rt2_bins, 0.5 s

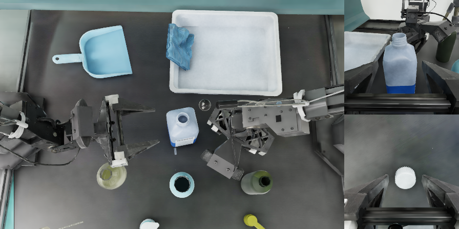R -1 -143 22, 2 -1 -100, 50 86 0, 49. L -11 58 150, 18 -98 -7, -98 -18 -1, 65. Camera -160 5 803, 26 1 -97, 2 -100 -1

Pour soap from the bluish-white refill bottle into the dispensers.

0 128 130 161 133 138 116 59 121 128 129 152 155 134 0
